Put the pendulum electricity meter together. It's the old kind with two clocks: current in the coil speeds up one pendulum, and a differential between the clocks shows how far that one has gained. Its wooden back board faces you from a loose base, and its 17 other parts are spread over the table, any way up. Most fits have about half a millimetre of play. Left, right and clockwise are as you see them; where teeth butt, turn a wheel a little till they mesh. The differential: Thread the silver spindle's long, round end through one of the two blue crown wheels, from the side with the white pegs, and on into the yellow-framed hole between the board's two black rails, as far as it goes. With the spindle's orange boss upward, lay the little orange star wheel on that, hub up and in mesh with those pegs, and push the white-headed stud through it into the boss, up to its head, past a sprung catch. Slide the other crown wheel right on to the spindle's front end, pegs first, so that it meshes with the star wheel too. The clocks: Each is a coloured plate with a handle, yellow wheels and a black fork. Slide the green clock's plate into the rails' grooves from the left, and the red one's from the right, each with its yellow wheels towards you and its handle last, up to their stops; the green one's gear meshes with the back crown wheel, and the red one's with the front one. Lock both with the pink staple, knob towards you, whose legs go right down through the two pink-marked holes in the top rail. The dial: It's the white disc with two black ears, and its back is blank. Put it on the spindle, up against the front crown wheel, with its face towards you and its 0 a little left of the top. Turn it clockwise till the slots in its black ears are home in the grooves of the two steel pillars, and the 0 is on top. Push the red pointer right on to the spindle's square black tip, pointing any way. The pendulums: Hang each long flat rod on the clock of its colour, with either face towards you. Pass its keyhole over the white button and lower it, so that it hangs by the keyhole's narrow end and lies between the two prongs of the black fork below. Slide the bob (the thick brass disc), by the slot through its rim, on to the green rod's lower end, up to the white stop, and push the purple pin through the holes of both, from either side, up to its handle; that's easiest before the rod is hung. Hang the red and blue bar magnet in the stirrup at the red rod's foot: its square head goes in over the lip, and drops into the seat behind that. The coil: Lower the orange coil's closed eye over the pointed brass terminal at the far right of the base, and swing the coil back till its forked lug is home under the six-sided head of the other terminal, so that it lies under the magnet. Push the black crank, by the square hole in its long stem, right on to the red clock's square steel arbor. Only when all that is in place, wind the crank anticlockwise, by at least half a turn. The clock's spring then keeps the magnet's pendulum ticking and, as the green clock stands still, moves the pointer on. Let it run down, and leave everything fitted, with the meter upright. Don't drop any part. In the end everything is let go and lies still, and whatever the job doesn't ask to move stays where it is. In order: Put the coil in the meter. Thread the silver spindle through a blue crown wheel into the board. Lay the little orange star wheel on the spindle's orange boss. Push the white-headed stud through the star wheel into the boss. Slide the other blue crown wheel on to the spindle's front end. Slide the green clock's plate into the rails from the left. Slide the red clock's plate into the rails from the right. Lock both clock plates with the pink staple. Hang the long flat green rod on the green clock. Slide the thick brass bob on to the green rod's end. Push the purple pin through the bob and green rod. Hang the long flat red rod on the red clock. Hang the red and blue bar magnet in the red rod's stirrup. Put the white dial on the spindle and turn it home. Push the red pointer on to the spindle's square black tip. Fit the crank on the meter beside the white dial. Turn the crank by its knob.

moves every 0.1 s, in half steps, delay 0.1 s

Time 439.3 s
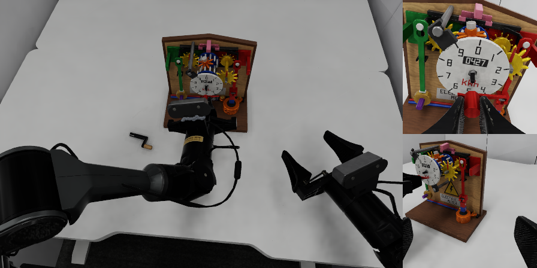C560 R549625309459517590591500541090 L503637344513526596598482491012

L500492502
L500494500
L500494500
L500496500
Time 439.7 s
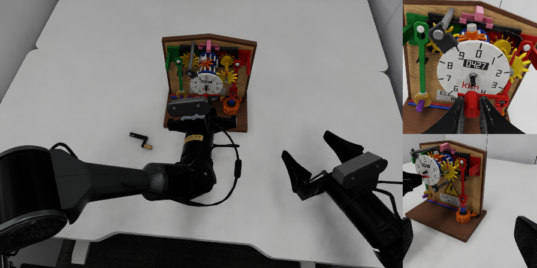C560 R549625309459517590591500541090 L503636344513526596598482492012

hold
hold
hold
hold
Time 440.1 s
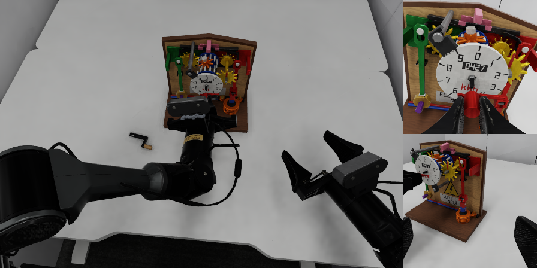C560 R549625309459517590591500541090 L503635344513525596598482491012

L500502504
L501502508500500498490
L501500512
L503500514500502496490
L507502509
L508504503
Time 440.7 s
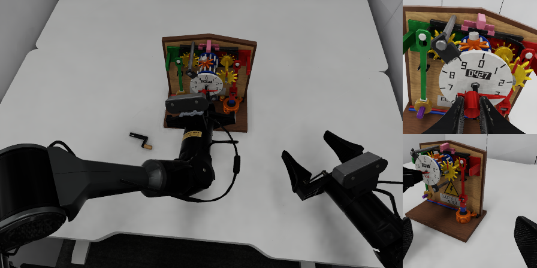C560 R549625309459517590591500541090 L502634346512524596598481492012

L510506499
L510508499
L510508499
L510508499
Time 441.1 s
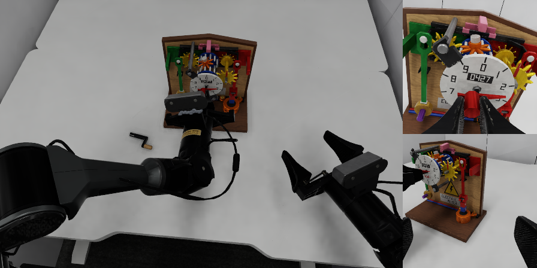C560 R549625309459517590591500541090 L502634347513524596598481492012

L508508499
L504508500
L502506500
L500504500
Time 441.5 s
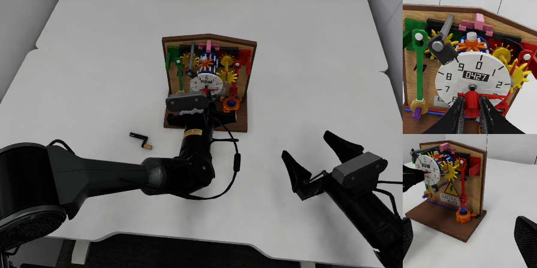C560 R549625309459517590591500541090 L503635346514525596598480491012

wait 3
L500502504
L501502510
L502500514
L502500516
